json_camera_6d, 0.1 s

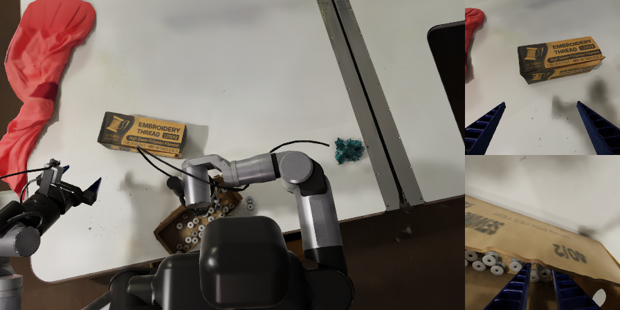R -75 161 1178, 0 30 95, 46 -85 26, 31. L -437 55 1025, 27 -55 79, 94 33 -9, 103. Camera 1221, 1 -29 -96
{"right": {"position": [-0.075, 0.161, 1.178], "rotation": [-0.887, -0.440, 0.142, 0.462, -0.847, 0.264], "gripper": 0.031}, "left": {"position": [-0.437, 0.055, 1.025], "rotation": [0.216, -0.769, -0.602, 0.938, 0.335, -0.090], "gripper": 0.103}}

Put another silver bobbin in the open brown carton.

{"right": {"position": [-0.076, 0.159, 1.177], "rotation": [-0.886, -0.444, 0.136, 0.464, -0.846, 0.262], "gripper": 0.031}, "left": {"position": [-0.437, 0.055, 1.025], "rotation": [0.216, -0.769, -0.602, 0.938, 0.335, -0.090], "gripper": 0.103}}
